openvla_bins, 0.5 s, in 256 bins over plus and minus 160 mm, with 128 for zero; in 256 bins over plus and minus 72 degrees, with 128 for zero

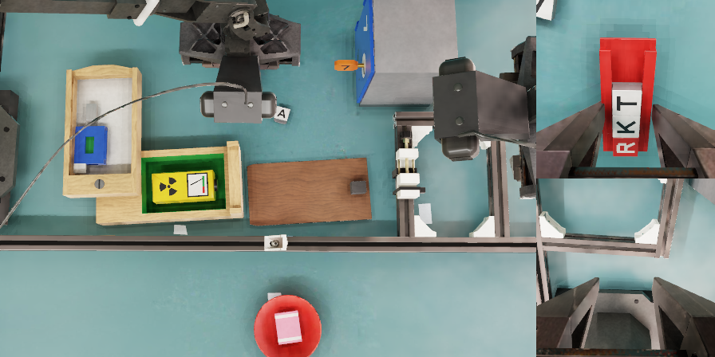R 266 -46 627, 1 17 99, 1 -99 17, 38. L -33 -159 811, 2 17 99, -100 -2 2, 32. Camera 804, -1 -18 -98

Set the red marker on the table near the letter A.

128 128 128 128 128 128 146 129 129 138 128 128 128 0
